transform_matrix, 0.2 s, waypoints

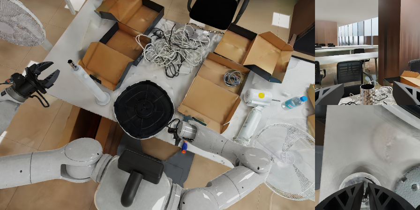R 280 -97 42, -2 17 -98, 99 11 0, 5. L 280 521 505, 89 -46 7, -46 -89 0, 59. Camera 100 -35 1120, 29 12 -95, 37 -93 0
right matrix: -0.111 0.994 -0.023 0.280 0.979 0.113 0.171 -0.097 0.173 -0.003 -0.985 0.042; gripper: 0.005
left matrix: -0.064 -0.458 0.887 0.280 0.030 -0.889 -0.457 0.521 0.998 -0.003 0.071 0.505; gripper: 0.059

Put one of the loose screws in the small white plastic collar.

right matrix: -0.112 0.993 -0.024 0.279 0.979 0.115 0.170 -0.098 0.172 -0.004 -0.985 0.038; gripper: 0.003
left matrix: -0.065 -0.458 0.886 0.280 0.030 -0.889 -0.457 0.521 0.997 -0.003 0.071 0.505; gripper: 0.060
